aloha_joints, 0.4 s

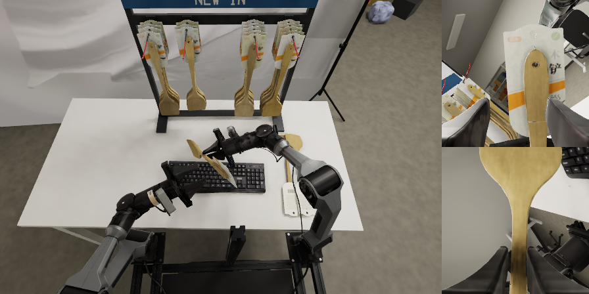R joints 19 108 -76 77 63 16, 284 71 239, -13 91 -38, -51 -39 -76, 15. L joints -11 45 -17 64 -67 -5, 148 89 356, 37 -90 23, -49 -39 -78, 50. Camera -146 24 1016, 51 0 -86, 0 -100 0
[-0.195, 0.778, -0.304, 1.116, -1.167, -0.091, 0.50, 0.326, 1.879, -1.325, 1.351, 1.097, 0.275, 0.15]

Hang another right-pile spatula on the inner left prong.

[-0.235, 0.810, -0.310, 1.119, -1.180, -0.056, 0.50, 0.343, 1.909, -1.379, 1.387, 1.115, 0.288, 0.00]
